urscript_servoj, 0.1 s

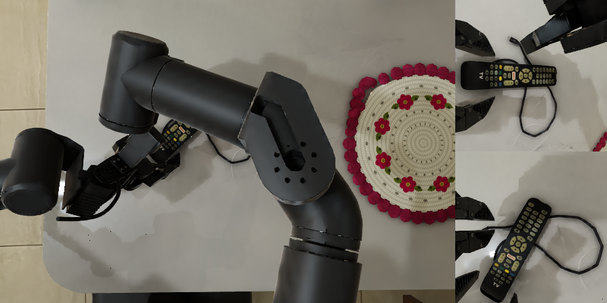R joints -87 -15 104 -78 117 -72 -22, 455 -68 48, 0 0 -100, -95 30 0, 16. L joints -52 32 -80 -114 93 49 49, 358 -52 46, 36 -39 -85, -73 -68 1, 69. Camera 305 -158 902, 4 -4 -100, -1 -100 4
servoj([-1.5193, -0.2552, 1.8086, -1.3580, 2.0442, -1.2481, -0.3884]) # right
rq_move(217) # right
servoj([-0.9131, 0.5645, -1.3921, -1.9823, 1.6216, 0.8551, 0.8583]) # left
rq_move(92) # left

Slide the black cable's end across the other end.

servoj([-1.6156, -0.3185, 1.8093, -1.4344, 2.0384, -1.2752, -0.4508]) # right
rq_move(215) # right
servoj([-0.9509, 0.6256, -1.3438, -2.0843, 1.7435, 0.8909, 0.9352]) # left
rq_move(89) # left
